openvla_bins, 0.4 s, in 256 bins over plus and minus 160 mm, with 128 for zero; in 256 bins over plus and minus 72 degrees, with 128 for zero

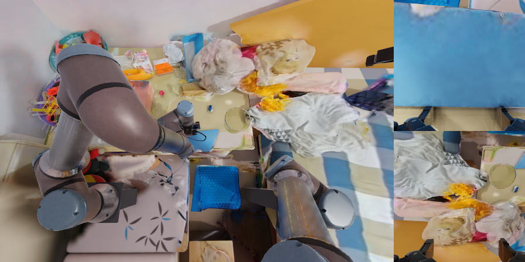R 482 -181 402, -1 -20 98, -100 4 0, 87. L -57 -3 993, -2 32 95, -99 9 -5, 88. Camera 942, 1 -32 -95

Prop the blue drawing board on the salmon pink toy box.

128 128 128 128 128 128 254 128 138 125 128 129 129 255
